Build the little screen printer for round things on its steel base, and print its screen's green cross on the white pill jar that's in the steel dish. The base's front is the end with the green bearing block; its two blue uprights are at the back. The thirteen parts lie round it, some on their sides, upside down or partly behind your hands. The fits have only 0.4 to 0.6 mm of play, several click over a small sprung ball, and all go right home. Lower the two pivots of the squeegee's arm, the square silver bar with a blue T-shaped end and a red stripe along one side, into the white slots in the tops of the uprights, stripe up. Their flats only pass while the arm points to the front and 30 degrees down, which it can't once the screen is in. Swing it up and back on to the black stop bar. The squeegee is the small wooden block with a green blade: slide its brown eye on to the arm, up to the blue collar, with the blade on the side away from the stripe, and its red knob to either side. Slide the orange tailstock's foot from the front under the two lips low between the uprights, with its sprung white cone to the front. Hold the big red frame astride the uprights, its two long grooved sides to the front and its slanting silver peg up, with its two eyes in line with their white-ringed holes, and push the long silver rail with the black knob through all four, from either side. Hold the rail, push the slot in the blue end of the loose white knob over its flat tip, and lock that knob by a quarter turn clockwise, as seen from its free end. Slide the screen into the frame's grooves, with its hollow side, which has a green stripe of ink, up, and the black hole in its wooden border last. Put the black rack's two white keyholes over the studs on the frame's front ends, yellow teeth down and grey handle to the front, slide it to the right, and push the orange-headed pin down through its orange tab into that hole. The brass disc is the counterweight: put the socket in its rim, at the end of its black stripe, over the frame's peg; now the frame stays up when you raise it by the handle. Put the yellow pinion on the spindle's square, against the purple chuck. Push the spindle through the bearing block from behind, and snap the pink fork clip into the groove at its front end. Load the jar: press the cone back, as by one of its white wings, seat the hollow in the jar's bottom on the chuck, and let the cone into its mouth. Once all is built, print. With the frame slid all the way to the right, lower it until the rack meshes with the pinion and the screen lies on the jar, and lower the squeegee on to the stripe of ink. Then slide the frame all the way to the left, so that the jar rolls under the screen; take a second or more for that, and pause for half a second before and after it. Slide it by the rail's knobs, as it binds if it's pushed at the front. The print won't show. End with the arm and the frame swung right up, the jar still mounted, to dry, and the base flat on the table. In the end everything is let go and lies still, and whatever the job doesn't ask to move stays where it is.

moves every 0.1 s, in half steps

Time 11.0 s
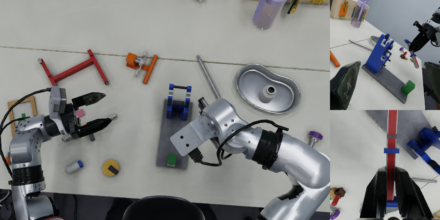C573 R521700300493599508439490579010e561654272 L468691311594499533529451418082e431693253

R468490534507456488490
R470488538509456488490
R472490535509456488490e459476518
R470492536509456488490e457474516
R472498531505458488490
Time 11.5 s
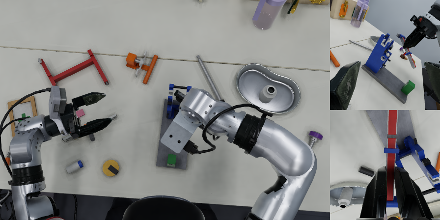C573 R513699307499599512415493552010e553651276 L468691311594499533529451418082e431693253

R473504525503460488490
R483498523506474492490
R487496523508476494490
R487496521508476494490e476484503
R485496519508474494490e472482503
